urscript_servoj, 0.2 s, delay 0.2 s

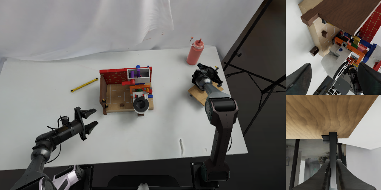R joints 4 131 -87 -77 42 -69, 531 -428 77, 50 -63 -60, 78 62 0, 7. L joints 26 72 -19 -82 58 15, 249 217 164, 60 -64 -48, 61 -1 79, 61. Camera -7 -10 940, 42 0 -91, -3 -100 -1
servoj([0.0646, 2.2840, -1.5263, -1.3471, 0.7267, -1.2104]) # right
rq_move(237) # right
servoj([0.4583, 1.2502, -0.3275, -1.4319, 1.0209, 0.2588]) # left
rq_move(100) # left

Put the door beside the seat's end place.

servoj([0.1042, 2.1412, -1.3861, -1.2631, 0.5893, -1.2540]) # right
rq_move(255) # right
rq_move(97) # left
